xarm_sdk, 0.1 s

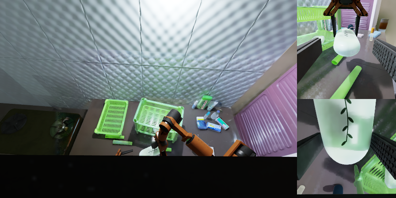R 274 -68 111, -1 1 -100, 94 34 -1, 66. L 218 79 146, 33 -94 -12, -94 -33 1, 71. Base. Camera 57 -1 944, 59 0 -81, 1 -100 0
right.set_servo_cartesian([274.1, -68.3, 111.1, -179.6, -0.5, 109.7])
right.set_gripper_position(775)
left.set_servo_cartesian([217.7, 78.7, 145.9, 177.5, -83.3, -68.2])
left.set_gripper_position(833)
base.move(0.0, 0.0, 0.0)

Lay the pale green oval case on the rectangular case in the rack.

right.set_servo_cartesian([271.9, -61.4, 110.4, -179.7, -0.4, 109.7])
right.set_gripper_position(689)
left.set_servo_cartesian([217.8, 78.5, 146.0, 177.3, -83.3, -68.1])
left.set_gripper_position(850)
